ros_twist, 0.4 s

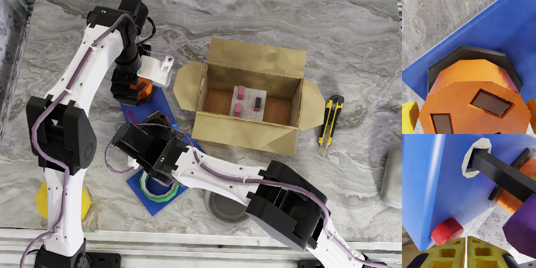R 349 128 82, 79 10 -60, 46 55 70, 0. L 448 197 88, 2 0 -100, -99 15 -2, 90. Camera -3 -5 935, 35 3 -94, 4 -100 -2

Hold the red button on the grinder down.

right_twist: {linear: {x: -0.002, y: 0.000, z: -0.009}, angular: {x: 0.00, y: 0.00, z: 0.00}}
right_gripper: {position: 0.000}
left_twist: {linear: {x: 0.001, y: -0.001, z: 0.002}, angular: {x: 0.00, y: 0.00, z: 0.00}}
left_gripper: {position: 0.091}
